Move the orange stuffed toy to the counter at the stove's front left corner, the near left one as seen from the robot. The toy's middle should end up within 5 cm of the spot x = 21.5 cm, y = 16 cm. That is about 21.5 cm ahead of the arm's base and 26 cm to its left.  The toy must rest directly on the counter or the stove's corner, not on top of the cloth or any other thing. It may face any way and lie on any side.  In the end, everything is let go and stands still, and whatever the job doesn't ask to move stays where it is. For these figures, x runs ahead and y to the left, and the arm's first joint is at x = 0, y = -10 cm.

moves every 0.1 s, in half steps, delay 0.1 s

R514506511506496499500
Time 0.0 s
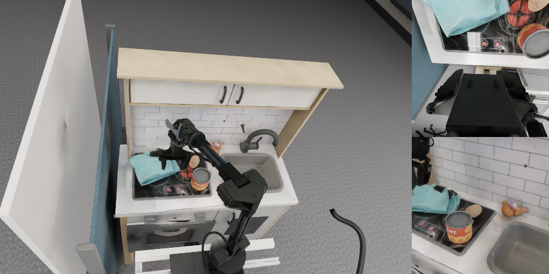C550 R509687367496597477401493486049

R527516524510494500500
R558530552522488502500
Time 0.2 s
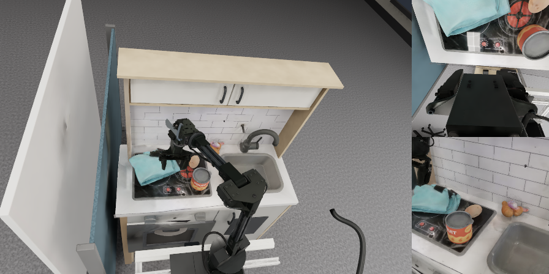C550 R509687367496597478402493484049

R588540576532486502500
R607544587536486503500
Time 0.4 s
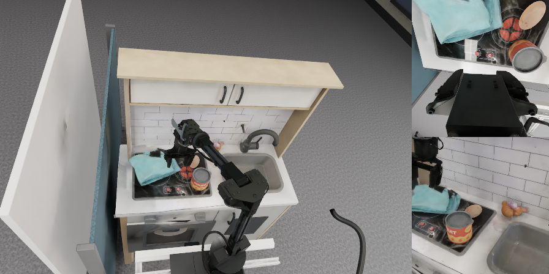C550 R515690374496599488404493474049

R615544590537486505500
R619550588535488505500
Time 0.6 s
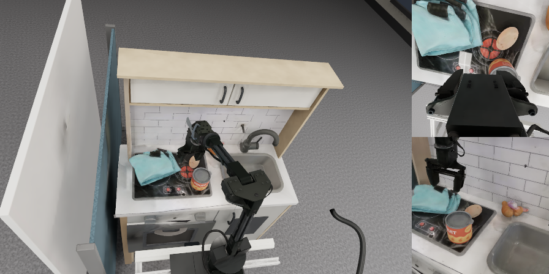C550 R525694383493600502406495465049

R617550587535488508500
R606560576528490510500
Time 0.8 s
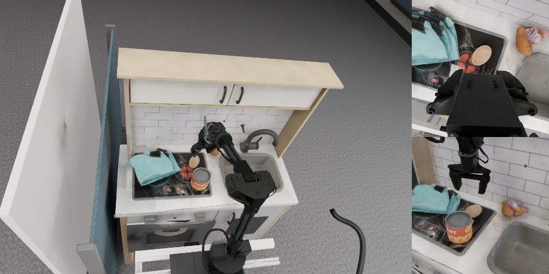C550 R533695390492599514409498459049

R595562567525492510500
R569552545517498508500
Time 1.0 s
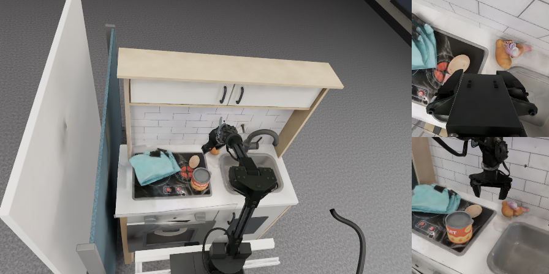C550 R544702400485595527413500451049

R547542525507504503500
R524522512
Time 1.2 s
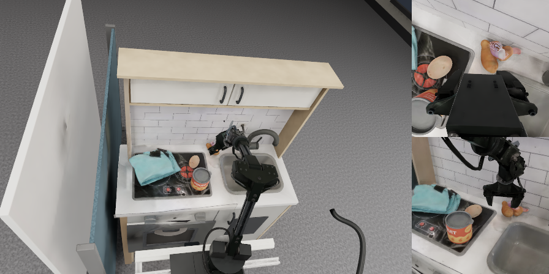C550 R550707404482594531414500450049

R509510505
R505504504
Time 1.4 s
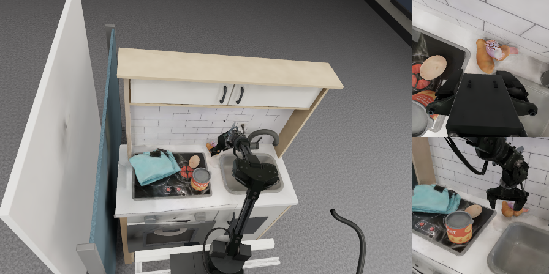C550 R551709404482593531414500450049

R505504504
R505504504
R505504504
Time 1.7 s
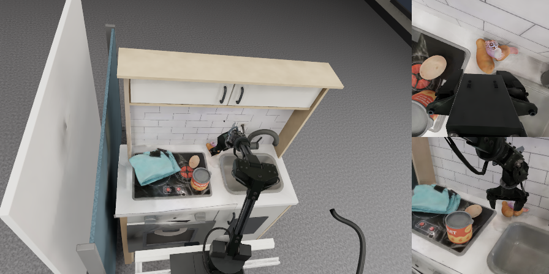C550 R551709404482593531414500450049

R506504502
R504504501
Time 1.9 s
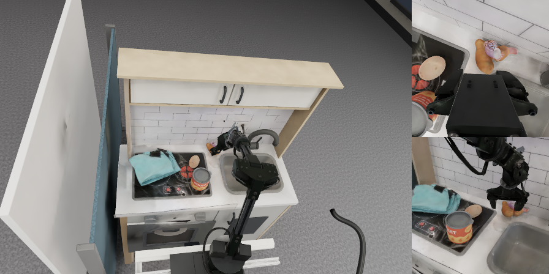C550 R552709404482593532413500450049

hold
hold
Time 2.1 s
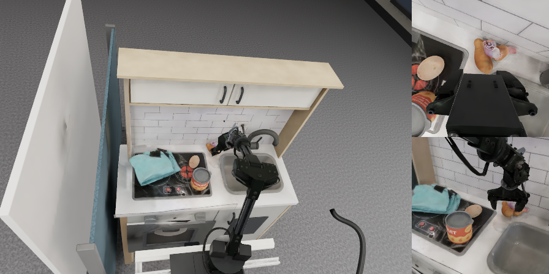C550 R552709405482593532413500451049

hold
R502514507
R504526514
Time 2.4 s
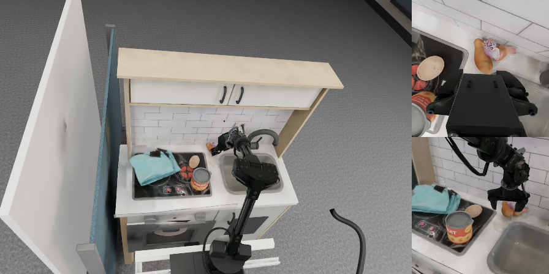C550 R552709405482593532413501450049

R499544517
R492554519
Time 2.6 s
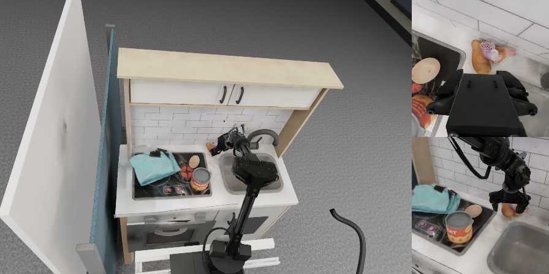C550 R552713406482593532413501451049

R491544514
R491528508
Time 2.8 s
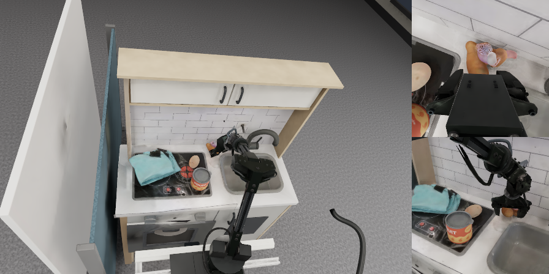C550 R553718408483593532412501452049

R493510505502498501460
R496502502502498501460
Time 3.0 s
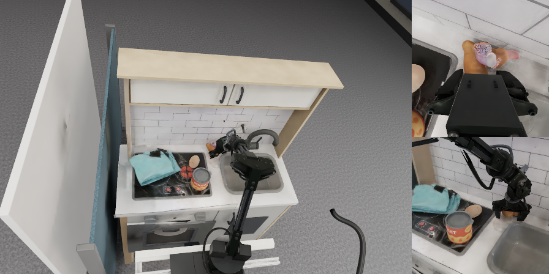C550 R553720409483593532412500452043

R497500500500500500465
R497500500500500500478
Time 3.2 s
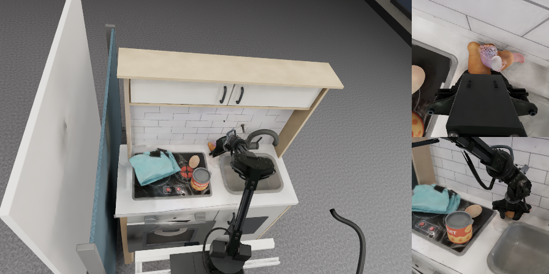C550 R553720409482593533412500452023

R497498500500500500478
R497500497498500499478
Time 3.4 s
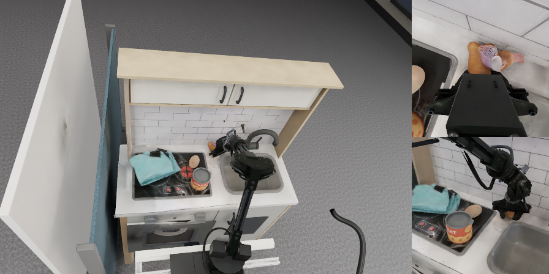C550 R552720409482593533412500452023

hold
hold
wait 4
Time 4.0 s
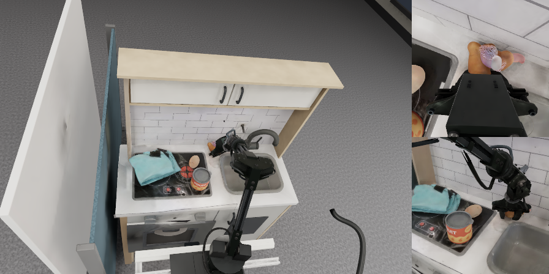C550 R552720409482593532413501451023

hold
R499484494
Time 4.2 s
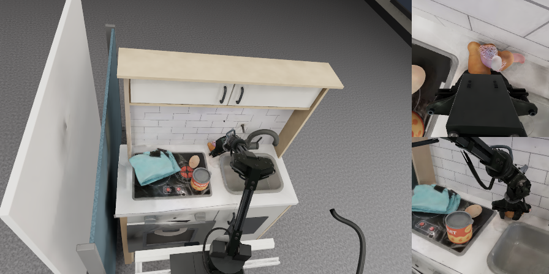C550 R552720409482593532413501451023

R500468490
R488436470500480500490
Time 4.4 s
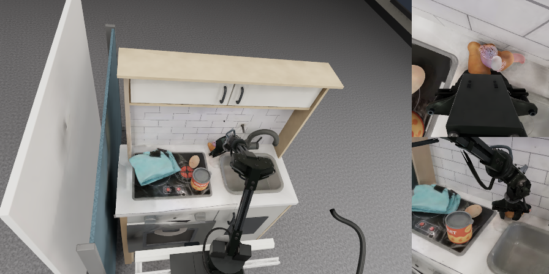C550 R552719409483593532413501452023

R478400454502460501490
R448406434504442501490
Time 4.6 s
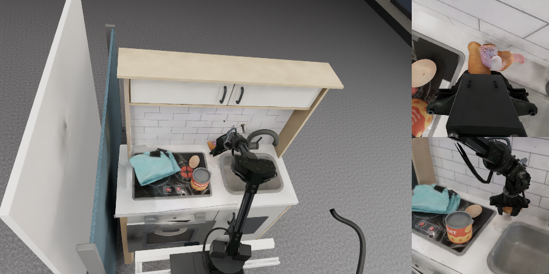C550 R551713406480593530417500444023

R422424421504430501490
R398458413500424503490
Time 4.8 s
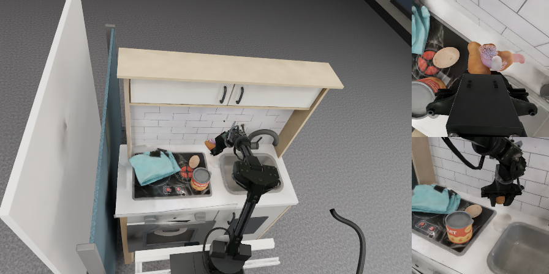C550 R548705401476593528427502432023

R386480415502424504490
R383492413500424503490
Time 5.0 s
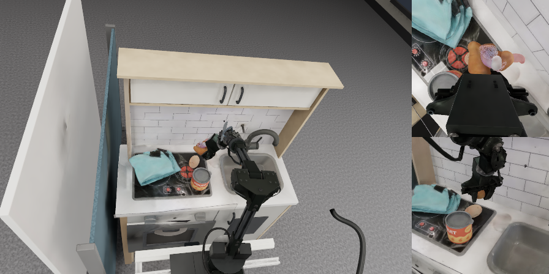C550 R536701391468593518454501411023

R382494410500422500490
R381496409500422500490
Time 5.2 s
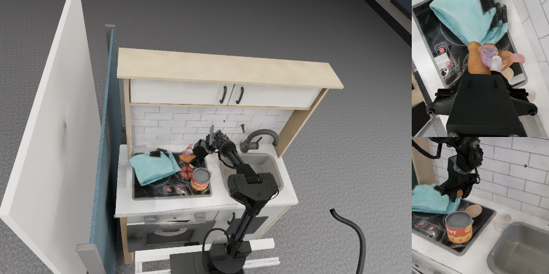C550 R527701384465593511473501404023

R381496409500420503490
R385512410499420502490
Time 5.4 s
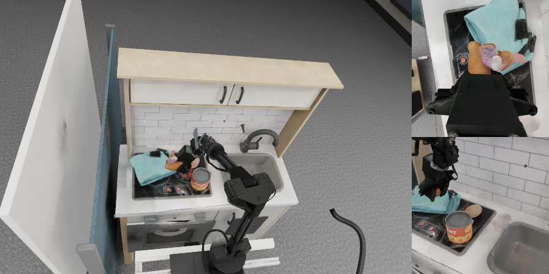C550 R513700374463593499506502400023

R391526412499422502490
R414548428499440502490
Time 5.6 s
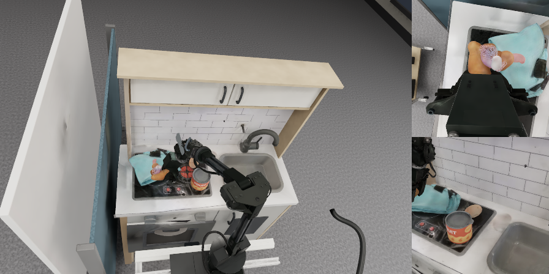C550 R504700368464593493527503404023

R436570446496458499490
R463570470497480500490
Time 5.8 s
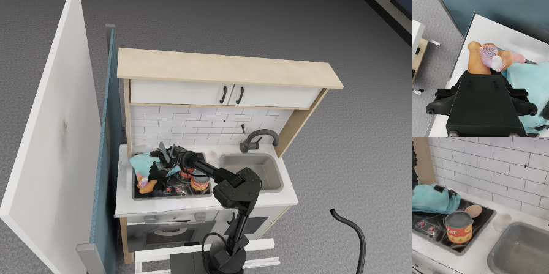C550 R494707358468593482551501414023

R483564483498494499490
R493546492
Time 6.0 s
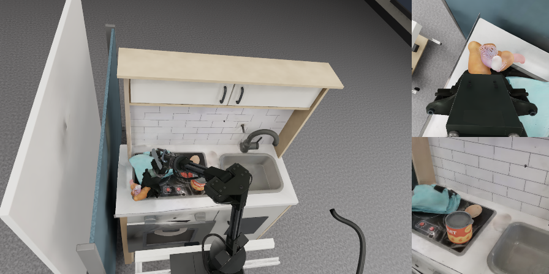C550 R490713357468593481556502417023

R498530493
R501516496
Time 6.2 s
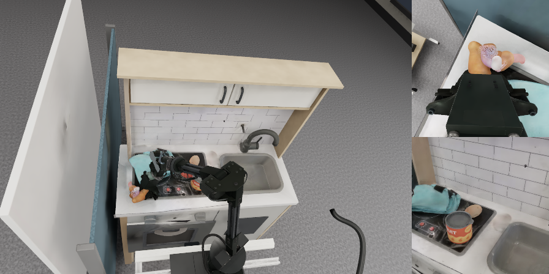C550 R489716357468593481556502417023

R501506496
R501504496
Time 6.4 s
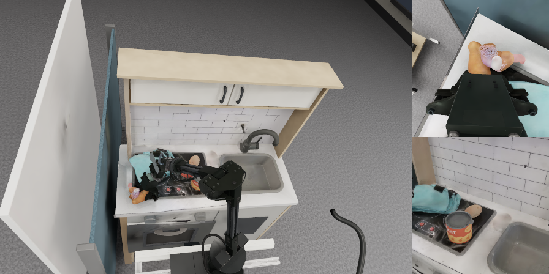C550 R489718356468593481556502417023

hold
R501504498
hold
